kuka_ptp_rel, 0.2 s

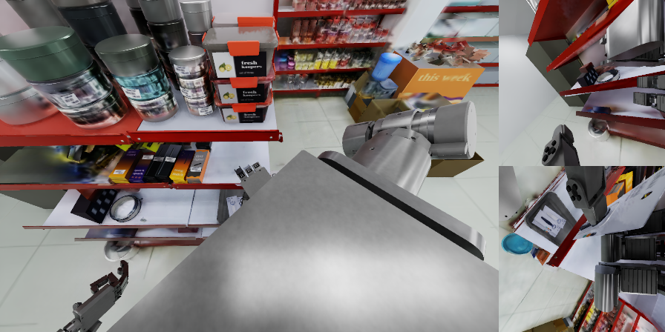R joints -133 89 -151 100 -147 -77 -90, 277 -253 457, 45 -15 -88, -67 60 -44, 0, tips -61 -82 122, -60 -95 119, -32 -88 82, -6 -90 64. L joints -110 -68 -136 3 -48 -70 58, 491 431 182, 85 45 -28, 40 -89 -22, 129, tips -62 47 147, -94 191 126, -74 219 119, -11 105 32. Torso joints 231. Base. Head -45 55. Camera 43 -43 1012, 42 -40 -81, -70 -71 -2

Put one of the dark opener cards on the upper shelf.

R: PTP_REL {A1 0.46, A2 -0.94, A3 0.69, A4 2.38, A5 2.32, A6 1.86, A7 -0.09}
